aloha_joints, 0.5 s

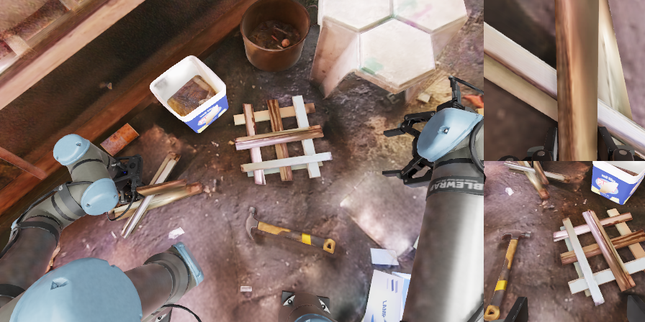R joints -107 -89 -99 -95 127 -110, 420 -332 318, 2 64 -77, 100 -4 0, 88. L joints -47 -87 -139 -54 89 118, 311 328 37, -13 -17 -98, -96 -24 17, 40. Camera 204 -85 914, 27 10 -96, 13 -99 -7
[-0.822, -1.527, -2.433, -0.945, 1.555, 2.063, 0.45, -1.874, -1.555, -1.731, -1.652, 2.213, -1.922, 1.00]

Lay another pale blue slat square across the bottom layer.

[-0.827, -1.422, -2.373, -1.104, 1.556, 2.057, 0.00, -1.874, -1.555, -1.731, -1.652, 2.213, -1.922, 1.00]
